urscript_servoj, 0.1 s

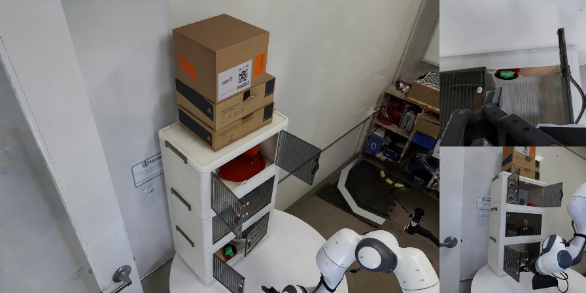R joints -24 53 36 -121 -150 123 147, 638 102 145, 83 -20 -52, 26 97 3, 89. Camera 205 764 1664, 54 -55 -64, -71 -70 0
servoj([-0.4134, 0.9292, 0.6201, -2.1187, -2.6221, 2.1451, 2.5666])
rq_move(0)

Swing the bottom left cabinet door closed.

servoj([-0.3361, 0.9640, 0.6093, -2.0134, -2.5455, 2.1446, 2.4948])
